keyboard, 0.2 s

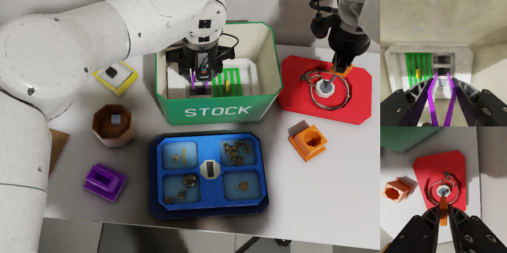R 351 670 436, 15 99 -6, 38 0 92, 13. L 23 699 432, -1 100 -1, -100 -1 -6, 41. Camera 787, 0 92 40, 100 0 0

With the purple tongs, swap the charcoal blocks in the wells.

R> x13 L> a1 r11 w14 i1 x1
